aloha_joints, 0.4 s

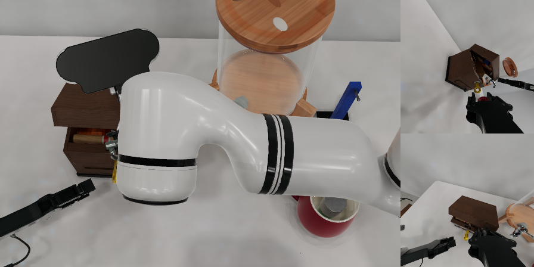R joints 82 113 -127 -78 39 85 70, 401 79 189, 47 14 -87, 28 -96 -1, 14. L joints -5 -106 81 44 -111 -78 48, 343 180 107, 52 -80 -29, -11 -40 91, 40. Camera 111 6 768, 44 -2 -90, -4 -100 0
[-0.080, -1.855, 1.416, 0.775, -1.936, -1.359, 0.844, 0.65, 1.438, 1.968, -2.213, -1.366, 0.678, 1.487, 1.213, 0.23]

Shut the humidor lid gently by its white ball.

[-0.080, -1.855, 1.416, 0.775, -1.936, -1.359, 0.845, 0.64, 1.411, 1.997, -2.298, -1.291, 0.740, 1.389, 1.172, 0.00]
